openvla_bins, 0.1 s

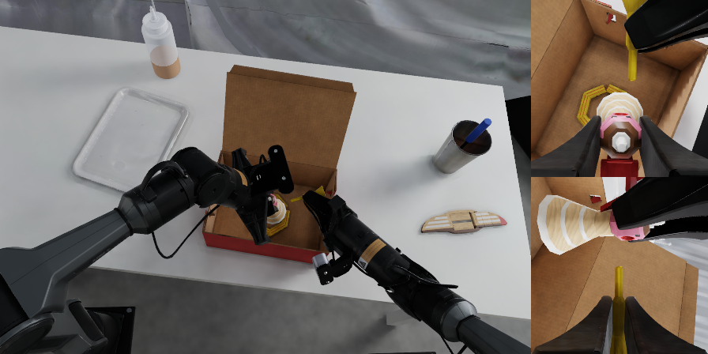R 82 43 718, -63 -57 54, -21 -54 -82, 9. L 6 44 721, 42 20 89, 25 91 -33, 27. Camera 851, 5 -41 -91

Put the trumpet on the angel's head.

126 127 129 128 128 128 0 128 128 128 128 128 128 0
